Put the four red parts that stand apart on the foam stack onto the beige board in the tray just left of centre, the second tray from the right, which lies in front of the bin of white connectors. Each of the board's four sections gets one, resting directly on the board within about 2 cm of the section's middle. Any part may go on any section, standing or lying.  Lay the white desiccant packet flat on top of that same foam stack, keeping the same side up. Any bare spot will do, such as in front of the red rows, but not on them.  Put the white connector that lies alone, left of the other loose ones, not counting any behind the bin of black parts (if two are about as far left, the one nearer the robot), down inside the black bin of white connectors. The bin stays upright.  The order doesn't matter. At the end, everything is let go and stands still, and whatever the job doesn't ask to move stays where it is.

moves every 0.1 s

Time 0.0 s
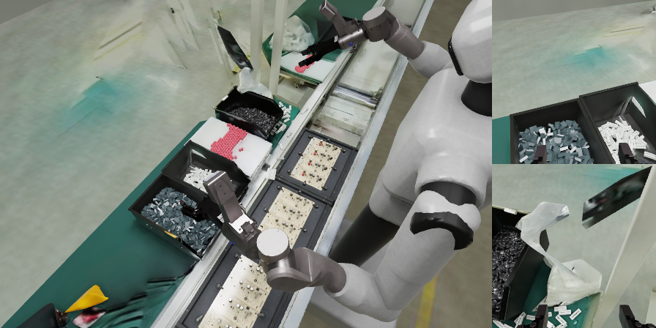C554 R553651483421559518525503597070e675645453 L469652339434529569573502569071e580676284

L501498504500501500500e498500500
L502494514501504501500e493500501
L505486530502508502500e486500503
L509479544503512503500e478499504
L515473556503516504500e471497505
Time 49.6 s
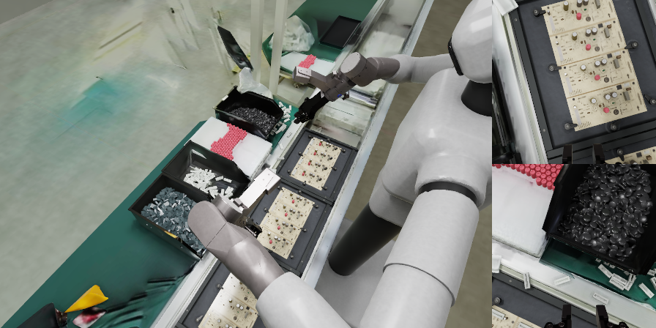C554 R545677427445584506510500599023e646647461 L507682330532589532571499430020e537603247

R495510475499498497500e478493505
R493512480500497496500
R491519477500496494500
R490522471499494493500e467494501
R493514482500496496500
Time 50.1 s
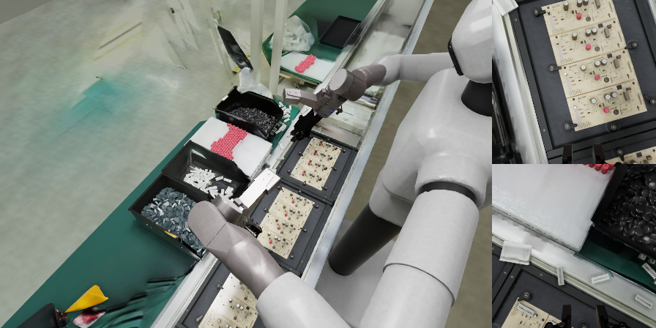C554 R542686415453588501504500600023e634645462 L507682330532589532571499430020e537603247

R492514489501496497500
R491518489500496496500e482493501
R492519489500496495500e481489503
R492513495501497497500
R495509496500498498500
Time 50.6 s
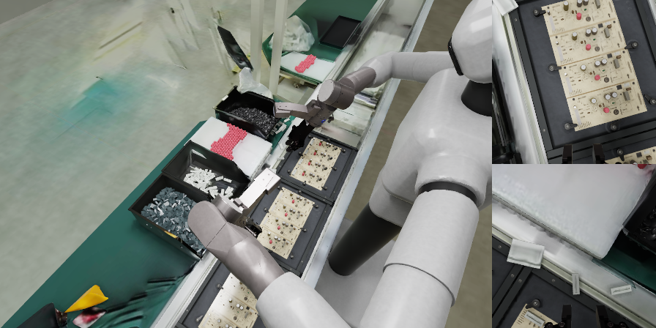C554 R539694410459591499498500600023e626643462 L507682330532589532571500430020e537603247

R496508497500498498500e490488504
R496508498500497498500e489484506
R495506502
R496506502501499499500
R497507499e492489503
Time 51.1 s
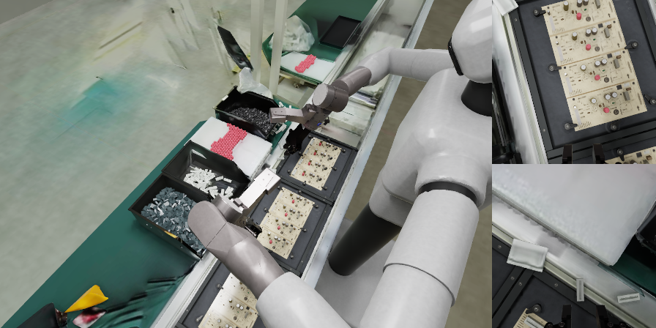C554 R537697409461592497494501600023e623639463 L507682330532589532571500430020e537603247

R497507498501498499500e491486504
R497505502
R497502501
hold
hold
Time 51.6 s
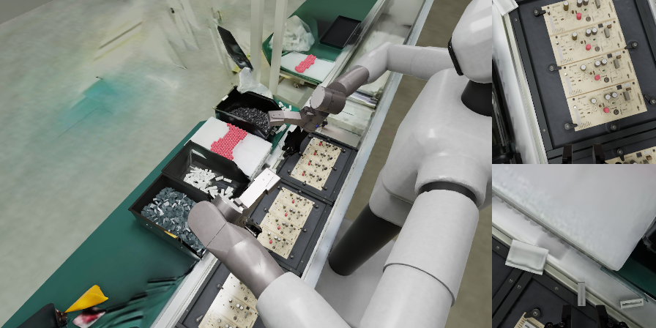C554 R536699409462593498493500600023e620636463 L507682330532589532571500430020e537603247

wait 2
R498503500500499499500
R497505500
R496506500
R497506499
R498507499e495494501
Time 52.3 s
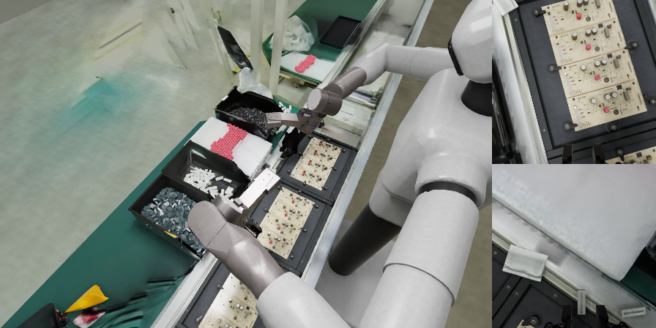C554 R535701408463593497492500600023e619637463 L507682330532589532571500430020e537603247

R497508499e495493502
R495506502
R496506500
R496506499
R497507499
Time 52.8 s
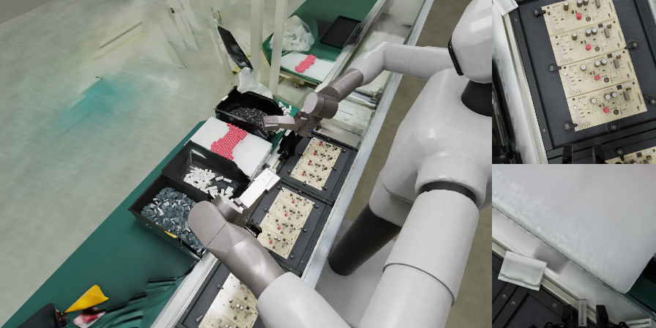C554 R533704409463593497492500600023e617636462 L507682330532589532571500430020e537603247

R497507499
R499505499
R500504499
R500505500
R501505499
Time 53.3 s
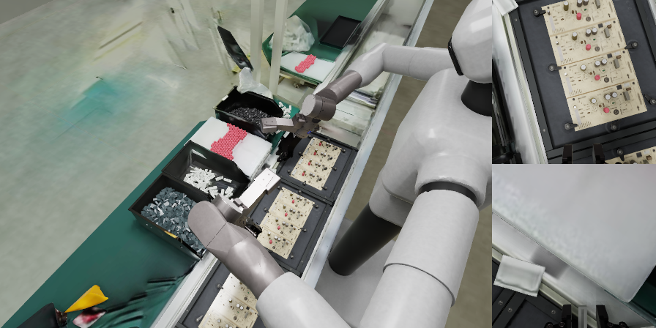C554 R532707409463593497492500600023e616636462 L507682330532589532571500430020e537603247

R501505499
R501505499
R501505500
R501505499
R501506499
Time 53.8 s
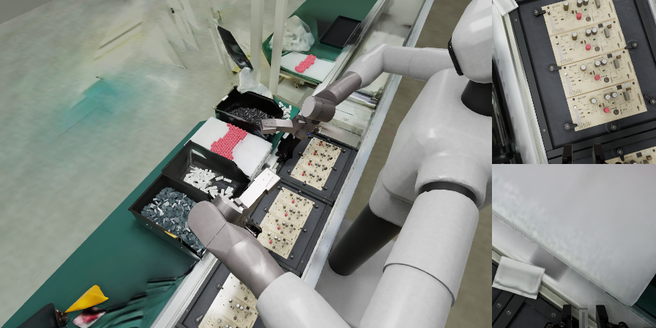C554 R531708408462592497492500600023e616637461 L507682330532589532571500430020e537603247

R500500500
R500500500500500500500
hold
hold
hold
